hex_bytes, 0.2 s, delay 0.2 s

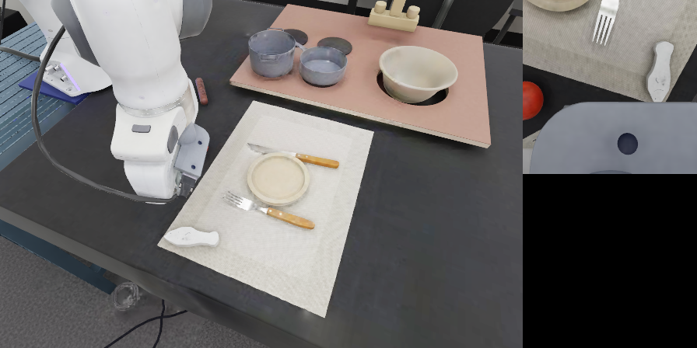R -139 390 292, -2 100 0, -7 0 -100, 66. Camera 499, -1 81 59, 100 1 0

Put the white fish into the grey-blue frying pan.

7D18D08B08108007B93EB
